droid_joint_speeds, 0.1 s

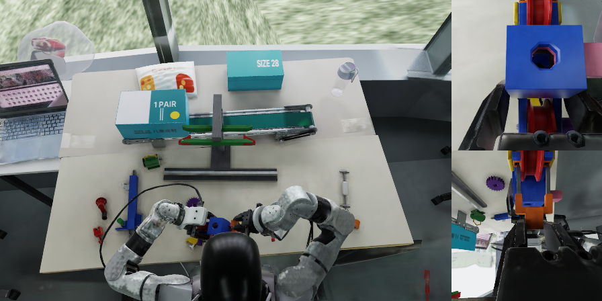R joints -85 -57 26 -26 -36 -86 34, 180 -7 201, 10 64 -76, -98 21 4, 17. L joints -32 64 -23 -22 -35 23 -71, 189 53 93, -19 -81 -56, -98 21 3, 50. Camera -30 8 1063, 45 0 -90, -3 -100 -2

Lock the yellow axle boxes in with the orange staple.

[0.09, 0.01, -0.06, -0.04, -0.04, -0.01, 0.00, 1.00, 0.00, 0.00, 0.00, 0.00, 0.00, 0.00, 0.00, 0.91]
